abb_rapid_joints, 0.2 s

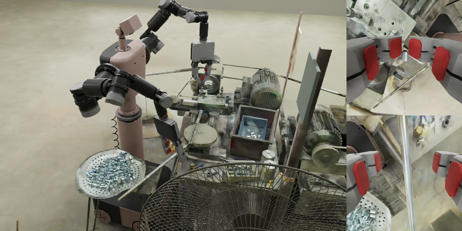R joints 17 77 126 80 -64 36 -13, 395 -213 129, 21 10 -97, 87 -47 14, 106. L joints 132 -84 33 61 34 92 3, 376 305 329, 2 -9 -100, -74 -67 4, 11. Camera 851 -1469 1318, -29 77 -56, 94 35 0
T_ROB_R: MoveAbsJ [17.3,76.7,126.5,80.1,-64.2,36.2,-12.6], vmax, fine, tool0;
T_ROB_R: g_MoveTo 106.0;
T_ROB_L: MoveAbsJ [131.5,-83.9,33.5,61.0,34.1,91.6,3.4], vmax, fine, tool0;
T_ROB_L: g_MoveTo 11.2;

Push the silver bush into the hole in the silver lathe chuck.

T_ROB_L: MoveAbsJ [131.5,-82.5,32.4,59.2,35.1,93.7,7.1], vmax, fine, tool0;
T_ROB_L: g_MoveTo 10.9;
